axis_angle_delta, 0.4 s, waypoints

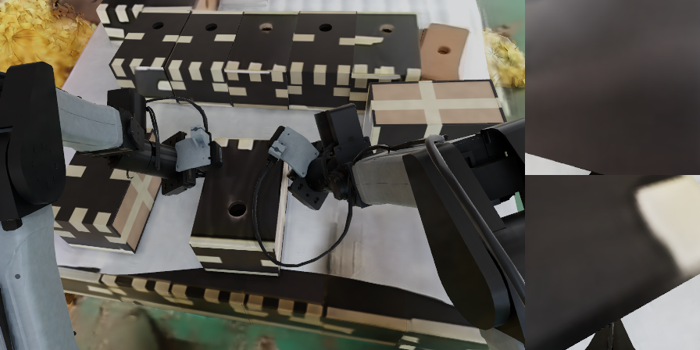R 474 110 54, 37 62 -69, 92 -35 18, 0. L 459 267 58, 40 -54 -74, -92 -29 -28, 0. Camera 59 3 659, 55 22 -81, 22 -97 -11

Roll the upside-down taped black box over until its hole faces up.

right position: -2.5 -2.0 1.5; rotation: 0.23 0.12 0.97 7.3; gripper: 3.2
left position: -0.6 2.6 2.3; rotation: 0.73 -0.66 -0.21 1.7; gripper: 0.0
